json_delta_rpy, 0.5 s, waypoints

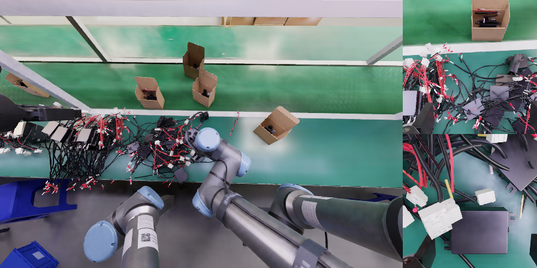R 342 -21 59, 7 8 -99, 75 -66 0, 87. L 369 359 431, 48 1 -88, -2 -100 -3, 88. Camera 202 -32 748, 33 2 -94, 3 -100 -1

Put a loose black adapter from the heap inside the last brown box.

{"right": {"position": {"x": -2.5, "y": -1.2, "z": -39.5}, "rotation": {"roll": 0.0, "pitch": 0.0, "yaw": 0.1}}}
